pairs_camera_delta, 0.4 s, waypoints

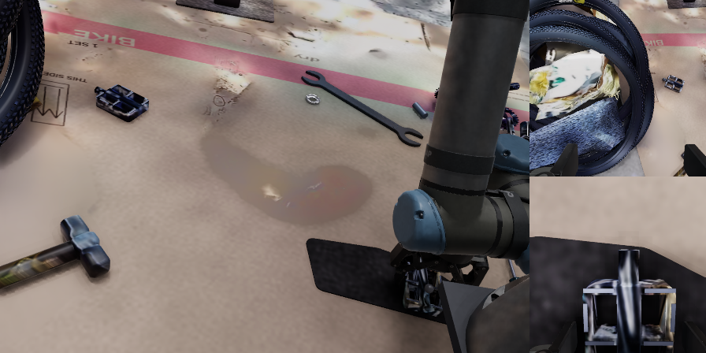R 275 195 919, -20 72 66, 97 26 1, 88. L -464 -518 369, -16 32 93, 98 18 10, 87. Camera 708, 20 -73 -66

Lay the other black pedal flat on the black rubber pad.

R: position x=+40 y=-129 z=-76 rotation rx=+3.7 ry=-13.6 rz=-11.9 | L: grip=+1
